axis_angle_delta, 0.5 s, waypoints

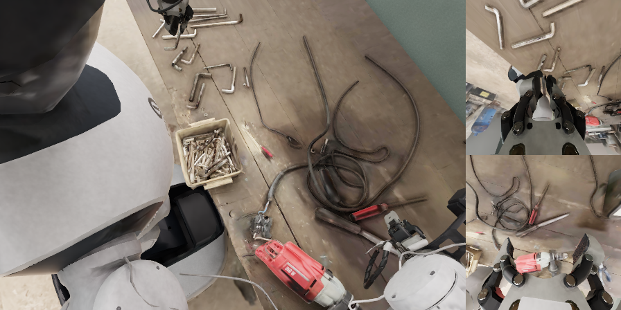R 460 -348 220, 55 14 -82, 26 -97 1, 120. L 273 386 96, 0 -1 -100, 83 -56 0, 7. Camera 145 -233 775, 14 30 -94, 91 -42 0

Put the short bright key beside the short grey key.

left position: 1.1 12.0 -0.8; rotation: 0.35 0.15 0.93 12.0; gripper: 0.0
